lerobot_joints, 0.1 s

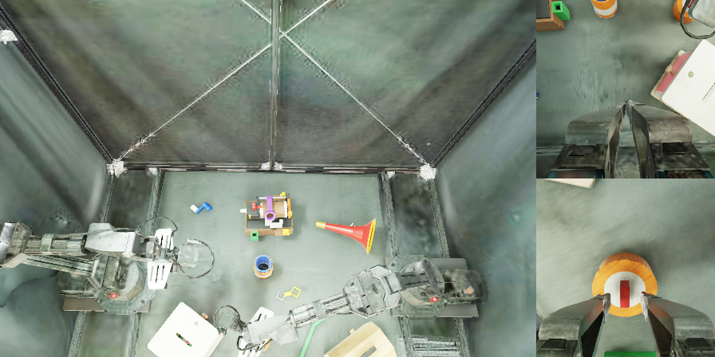R joints 18 41 -26 0 75 42, -166 33 50, 0 -1 -100, 91 -40 0, 30. L joints 0 -41 36 0 76 -1, 1 255 237, -1 -30 -96, -100 0 1, 0. Camera -229 12 1245, 45 0 -89, 2 -100 1
{"right_j1.pos": 17.5, "right_j2.pos": 41.0, "right_j3.pos": -26.0, "right_j4.pos": 0.5, "right_j5.pos": 75.2, "right_j6.pos": 42.0, "right_grip.pos": 59, "left_j1.pos": -0.5, "left_j2.pos": -40.8, "left_j3.pos": 36.3, "left_j4.pos": -0.2, "left_j5.pos": 76.0, "left_j6.pos": -0.5, "left_grip.pos": 0}

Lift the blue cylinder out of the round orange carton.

{"right_j1.pos": 17.3, "right_j2.pos": 37.7, "right_j3.pos": -26.8, "right_j4.pos": 0.6, "right_j5.pos": 78.6, "right_j6.pos": 40.9, "right_grip.pos": 60, "left_j1.pos": -0.4, "left_j2.pos": -40.8, "left_j3.pos": 36.3, "left_j4.pos": -0.2, "left_j5.pos": 76.0, "left_j6.pos": -0.5, "left_grip.pos": 0}
